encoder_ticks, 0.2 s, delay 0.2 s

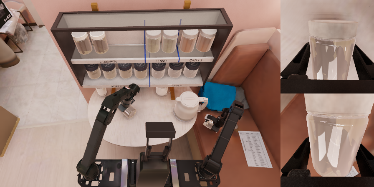R joints -32 152 -61 -17 10 -85, 338 -532 97, 25 -2 -97, 78 -59 21, 79. L joints -30 132 -101 50 14 -76, 387 140 333, 21 17 -96, 71 -71 3, 79. Camera -173 23 1320, 57 1 -82, -1 -100 -3
1683,3778,1349,1849,2163,1079,79,1706,3545,895,2622,2203,1187,79

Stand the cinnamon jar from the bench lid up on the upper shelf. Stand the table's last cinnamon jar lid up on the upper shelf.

1683,3778,1349,1849,2163,1079,38,1706,3532,755,2767,2201,1187,39
